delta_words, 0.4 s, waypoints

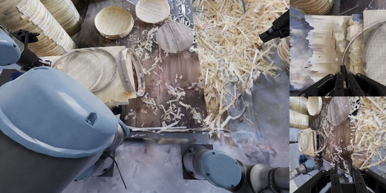R 446 404 382, -60 80 -6, 79 60 8, 31. L -461 550 313, 5 100 -2, 99 -5 10, 4. Camera 821, -2 94 34, 100 2 0

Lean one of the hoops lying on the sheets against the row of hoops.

R tipaway 0 open 1 L up 69 tipaway 0 close 4
